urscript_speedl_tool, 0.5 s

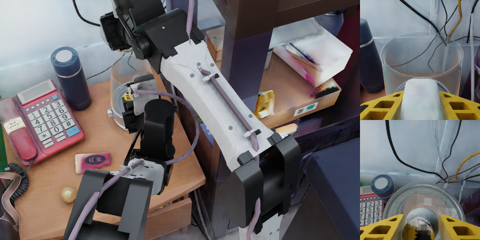R -111 564 599, -35 58 74, 90 0 43, 30. L -95 756 572, -31 21 93, 95 0 32, 26. Camera 916, 0 83 55, 100 0 0

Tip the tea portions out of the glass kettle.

speedl(in_tool([0.000, 0.000, 0.000, 0.00, 0.00, 0.00]), a=5) # right
rq_move(255) # right
speedl(in_tool([0.002, -0.002, 0.000, 0.00, 0.00, 0.00]), a=5) # left
rq_move(255) # left
